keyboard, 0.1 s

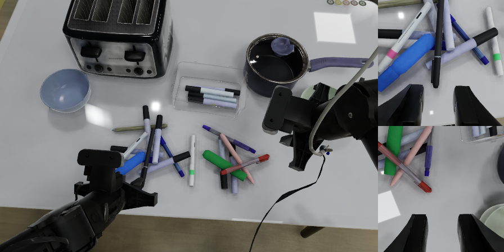R 198 496 218, -9 96 25, 36 -20 91, 25. L -125 580 138, 18 84 51, 98 -11 -17, 24. Camera 692, 0 91 42, 100 0 0

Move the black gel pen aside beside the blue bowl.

R> d2 s5 L> d4 f5 w1 j1 x1
